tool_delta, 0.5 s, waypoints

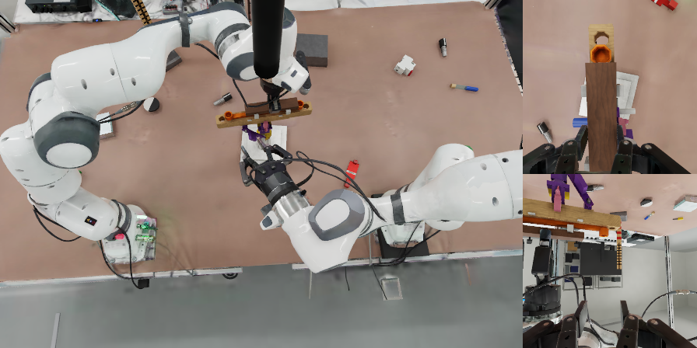R -27 695 285, -48 20 85, -87 3 -50, 40. L 29 826 480, -1 100 0, 16 0 -99, 34. Camera 1164, 0 96 29, 100 0 0

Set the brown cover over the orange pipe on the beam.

R500501500501500500501 L494501501500500500466
